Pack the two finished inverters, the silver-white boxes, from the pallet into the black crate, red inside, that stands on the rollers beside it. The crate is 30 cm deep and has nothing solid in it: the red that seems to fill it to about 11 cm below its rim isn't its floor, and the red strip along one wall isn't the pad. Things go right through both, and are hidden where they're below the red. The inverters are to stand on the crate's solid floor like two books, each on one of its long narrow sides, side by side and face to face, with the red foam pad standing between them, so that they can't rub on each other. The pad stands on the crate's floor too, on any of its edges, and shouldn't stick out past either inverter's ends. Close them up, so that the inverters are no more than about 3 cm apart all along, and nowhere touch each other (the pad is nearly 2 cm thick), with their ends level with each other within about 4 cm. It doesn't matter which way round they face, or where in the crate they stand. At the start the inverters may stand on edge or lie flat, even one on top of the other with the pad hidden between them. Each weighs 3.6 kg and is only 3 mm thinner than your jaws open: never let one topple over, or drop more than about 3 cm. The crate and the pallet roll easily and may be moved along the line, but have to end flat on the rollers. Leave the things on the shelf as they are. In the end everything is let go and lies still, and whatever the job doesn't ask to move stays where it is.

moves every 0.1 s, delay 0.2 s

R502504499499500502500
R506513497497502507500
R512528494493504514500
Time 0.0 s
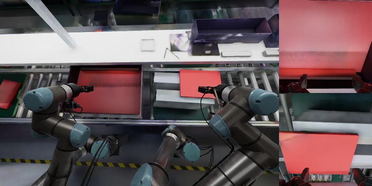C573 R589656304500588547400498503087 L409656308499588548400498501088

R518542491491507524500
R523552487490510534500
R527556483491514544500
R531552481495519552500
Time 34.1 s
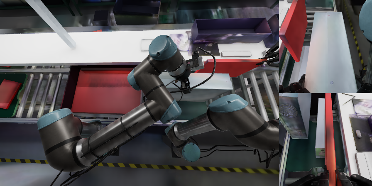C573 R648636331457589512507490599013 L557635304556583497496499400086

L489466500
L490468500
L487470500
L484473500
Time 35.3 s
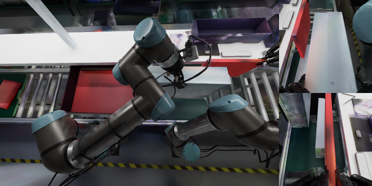C573 R648636331457589512507490599013 L546623305556583497497499400086

L477486501
L476488501
L475490501
L475491501
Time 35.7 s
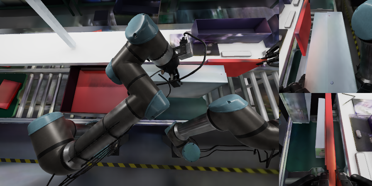C573 R648636331457589512507490599013 L541621306556583497497499400086

L474491501
L476491501
R498499499 L476491501
R496499499 L476491501
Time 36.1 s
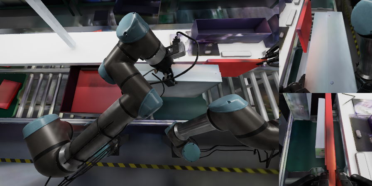C573 R648636331457589512507490599013 L536620307556583497497499400086

R494499499 L476492501
R492498498 L475492501
R491497498 L475492501
R490497498 L475492502
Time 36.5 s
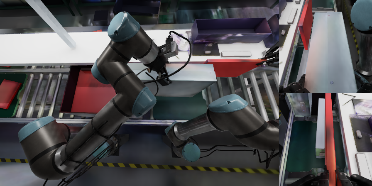C573 R648636331457589512507490599013 L530620308556583497497499400086

R490497498 L475492502
R491498498 L476492501
R488498498 L476492501
R486497497 L476492501
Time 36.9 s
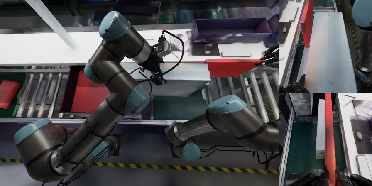C573 R646636330457589512507490599013 L524620309556583497497499400086

R483497497 L476492501
R481496496 L476492501
R480496496499500500490 L476492501
R480496496 L475492501
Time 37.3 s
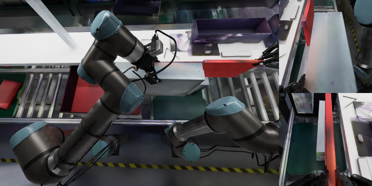C573 R642635330457589512507490599013 L518620310556583497497499400086

R480496496 L475492501
R482496496 L477493501
R481496496 L477493501
R480496496499499499490 L477493501
